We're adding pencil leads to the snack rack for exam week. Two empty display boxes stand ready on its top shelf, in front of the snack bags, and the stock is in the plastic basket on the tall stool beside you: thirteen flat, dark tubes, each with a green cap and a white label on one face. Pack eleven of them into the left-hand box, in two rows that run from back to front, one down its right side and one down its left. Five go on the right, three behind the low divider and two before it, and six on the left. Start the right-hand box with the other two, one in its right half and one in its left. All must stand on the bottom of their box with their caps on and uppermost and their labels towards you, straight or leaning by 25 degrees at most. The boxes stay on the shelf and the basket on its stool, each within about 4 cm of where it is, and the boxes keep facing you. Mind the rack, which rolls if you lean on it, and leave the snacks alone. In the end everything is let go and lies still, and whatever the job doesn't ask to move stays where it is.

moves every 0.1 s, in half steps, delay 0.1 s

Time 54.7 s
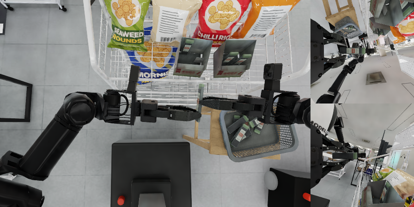C583 R537629265400502507504596527029e624582197 L540632256600500493498404473042e423611205

hold
hold
hold
hold
L498500499502500501477
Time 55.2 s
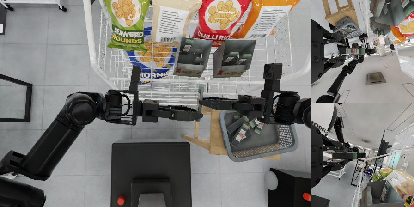C583 R537629265400502507504596527029e624582197 L541632256600500493498404473042e423612205

L498500499502500501477
L500500500500500500481
L498502499500500500491
L498502499500500500492
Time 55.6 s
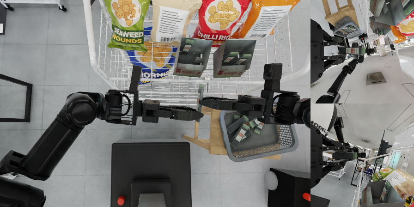C583 R537629265400502507504596527029e624582197 L541632256600500492498404472029e423612205

L500502500500500500492
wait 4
R500500500500500500516
R500500500500500500516
R500500500500500500513
R500500500500500500506
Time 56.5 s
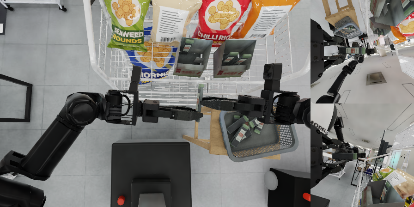C583 R537629265400502507504596527042e624582197 L541632256600500492498404473029e423612205

hold
hold
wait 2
R520494509498504496500
R541490518496510492500
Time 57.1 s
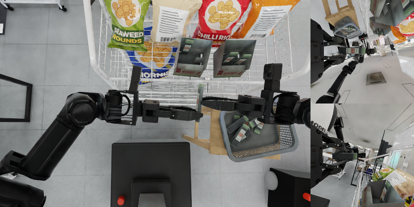C583 R537629265400502508504596526043e625582196 L541632256600500492498404473029e423612205

R553486553493520478500 L495506507509496511490
R553484579490528469500 L493512514518494520490
R520480598491534463500 L484520528536490536490
R499488562495522475500 L488518521527492528490
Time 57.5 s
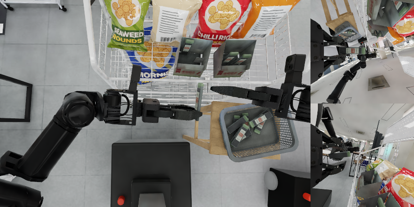C583 R547627278405521524525595517043e628575195 L540635258599512496510408463029e421611204

R477488559494522477500 L486512524531492529490
R471506575489536463500 L479540539549486553490
R469490549493524478500 L488518525536492536490
R461498536490524476500 L489516524539492539490
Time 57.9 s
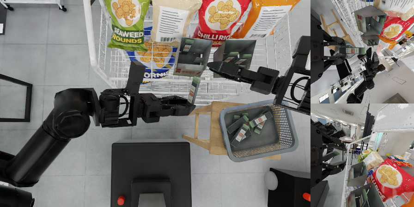C583 R543627292419542541547588504043e629573196 L536640265591539511538427443029e417610204

R474506535478534465500 L475542544557482563490
R462486513470534465500 L477534545566484569490
R483486486464532464500e481526524 L484534542564486566490
R487480462462528467500e473532532 L487532540561486563490
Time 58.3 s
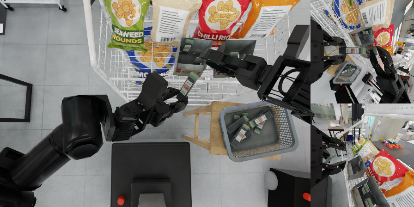C583 R541629298445569547566570474043e627576199 L530649275564564543568479430029e420610205

R493494449461526469500 L491528528552488555490
R492506441461524469500 L497524522543492546490
R488516451471516478500 L497520515526494530490
R485512468485508487500 L501512506513498516490
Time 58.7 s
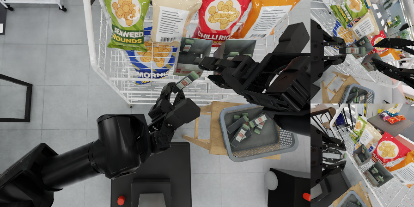C583 R540630286474591531572540443043e621582206 L527655282533562571572532439029e430612208

R496508485493504493500e496494517 L498502506507498507490
R492502494e503488509
hold
hold
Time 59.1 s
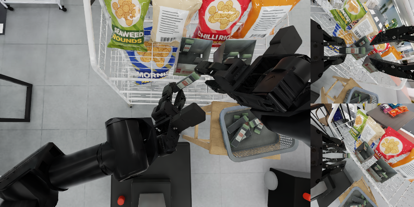C583 R540631284477593528572536440043e619583209 L527655283531561573572536440029e432613208

hold
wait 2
R497512505
R492524509502498501500
R488540511
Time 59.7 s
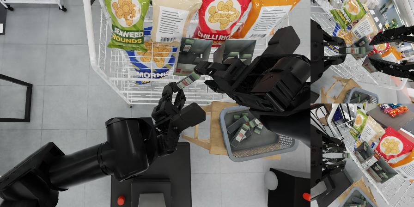C583 R539632285477593529572536440043e619583209 L527655283530561573572536440029e432613208

R486550510e492504509
R488542507e496498509
R494524505
R499510504
